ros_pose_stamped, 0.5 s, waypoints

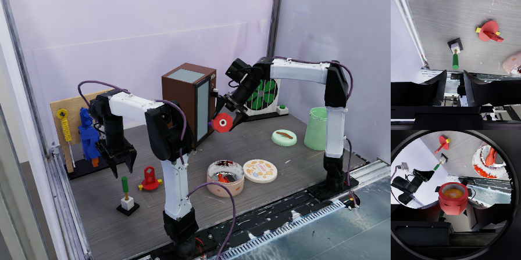R 243 33 252, -4 71 -70, -54 -60 -58, 67. L 260 402 162, 9 2 -100, 11 -99 -1, 42. Camera -624 606 853, 75 -40 -52, -47 -88 0
right_pose: {position: {x: 0.2432, y: 0.0330, z: 0.2520}, orientation: {x: -0.886, y: 0.252, z: 0.128, w: 0.366}}
right_gripper: {position: 0.0667}
left_pose: {position: {x: 0.2598, y: 0.4017, z: 0.1619}, orientation: {x: -0.997, y: -0.055, z: -0.048, w: 0.006}}
left_gripper: {position: 0.0420}

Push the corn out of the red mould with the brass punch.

right_pose: {position: {x: 0.1990, y: 0.0669, z: 0.1784}, orientation: {x: -0.793, y: 0.415, z: 0.370, w: 0.250}}
right_gripper: {position: 0.0258}
left_pose: {position: {x: 0.2558, y: 0.4009, z: 0.1619}, orientation: {x: -0.998, y: -0.051, z: -0.039, w: 0.004}}
left_gripper: {position: 0.0416}
